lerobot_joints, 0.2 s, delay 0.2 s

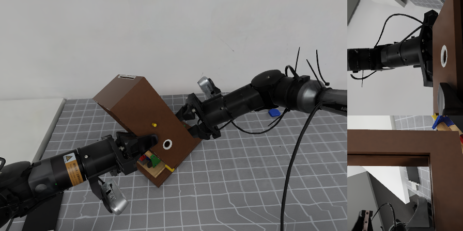R joints 24 106 -72 70 58 -8, 311 33 207, -4 86 -51, -16 -51 -85, 53. L joints -13 61 -25 77 -46 89, 231 93 278, 53 -82 -19, 69 56 -46, 6. Camera 11 38 597, 66 2 -75, 0 -100 -3
{"right_j1.pos": 24.1, "right_j2.pos": 105.9, "right_j3.pos": -72.0, "right_j4.pos": 70.3, "right_j5.pos": 58.1, "right_j6.pos": -8.5, "right_grip.pos": 53, "left_j1.pos": -13.2, "left_j2.pos": 61.2, "left_j3.pos": -25.2, "left_j4.pos": 76.8, "left_j5.pos": -46.0, "left_j6.pos": 88.7, "left_grip.pos": 6}

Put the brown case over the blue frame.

{"right_j1.pos": 25.8, "right_j2.pos": 107.6, "right_j3.pos": -73.3, "right_j4.pos": 71.3, "right_j5.pos": 55.7, "right_j6.pos": -8.8, "right_grip.pos": 54, "left_j1.pos": -13.2, "left_j2.pos": 61.2, "left_j3.pos": -25.2, "left_j4.pos": 76.8, "left_j5.pos": -46.0, "left_j6.pos": 88.7, "left_grip.pos": 0}
